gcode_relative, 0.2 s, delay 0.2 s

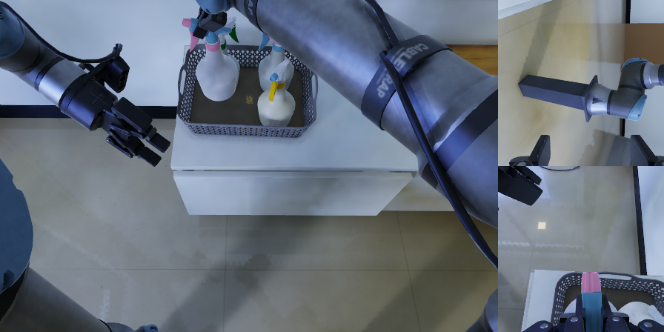R 622 70 706, -2 49 -87, 100 4 0, 14. L 392 140 630, -46 -78 -42, -13 -41 90, 71. Camera 79 -4 1174, 46 -2 -89, -3 -100 1

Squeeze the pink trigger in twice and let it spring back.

T1 G91 G1 X-1.6 Y1.9 Z-18.7 A0.7 B0.2 C0.0 S3.2
T2 G91 G1 X0.0 Y0.3 Z-0.2 A0.0 B0.0 C0.0 S71.7
